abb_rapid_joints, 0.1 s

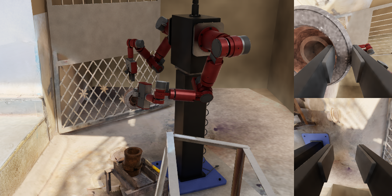R joints 118 -74 66 111 33 -129 -143, 268 -451 628, -4 0 -100, 0 -100 0, 36. L joints -89 -117 104 -93 -54 71 -1, 382 4 679, 16 -98 -11, -14 -13 98, 25. Camera 940 1740 1308, -32 -88 -34, -94 34 0
T_ROB_R: MoveAbsJ [117.6,-73.6,66.1,110.9,33.2,-129.1,-143.1], vmax, fine, tool0;
T_ROB_R: g_MoveTo 36.4;
T_ROB_L: MoveAbsJ [-88.6,-117.1,104.1,-93.1,-53.5,71.2,-1.0], vmax, fine, tool0;
T_ROB_L: g_MoveTo 25.2;

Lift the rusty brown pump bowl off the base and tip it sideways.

T_ROB_R: g_MoveTo 36.0;
T_ROB_L: MoveAbsJ [-86.4,-118.5,99.3,-97.2,-59.3,70.8,-5.5], vmax, fine, tool0;
T_ROB_L: g_MoveTo 0.0;
